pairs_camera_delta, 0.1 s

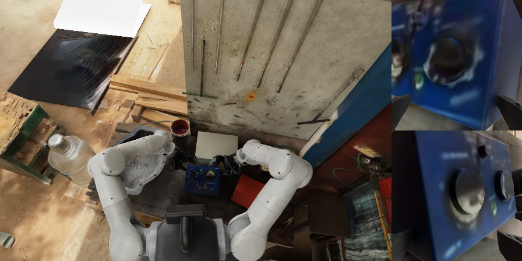R 109 202 1254, -64 43 63, -75 -51 -41, 80. L -24 196 1266, 59 59 56, -80 30 52, 80. Camera 1329, -1 -52 -86

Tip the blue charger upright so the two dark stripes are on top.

R: position x=-10 y=-1 z=-12 rotation rx=+0.5 ry=-1.2 rz=+0.8 grip=-1 | L: position x=+9 y=+0 z=-15 rotation rx=+0.5 ry=+1.8 rz=-1.0
